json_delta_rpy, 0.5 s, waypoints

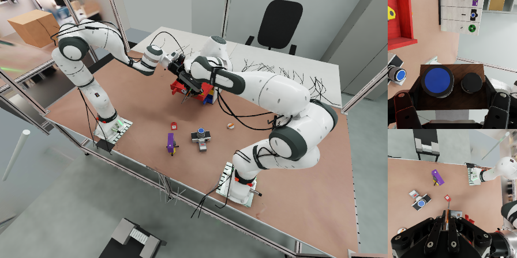R 174 -67 425, -7 39 -92, 15 91 38, 11. L 341 -9 380, -11 -92 -37, 6 -38 92, 73. Camera -466 -403 1069, 53 25 -81, 43 -90 0

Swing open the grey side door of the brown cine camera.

{"right": {"position": {"x": 0.3, "y": -1.2, "z": -0.4}, "rotation": {"roll": -0.1, "pitch": -0.2, "yaw": 0.0}, "grip": 0.30}, "left": {"position": {"x": 0.0, "y": 0.0, "z": -0.1}, "grip": 0.37}}
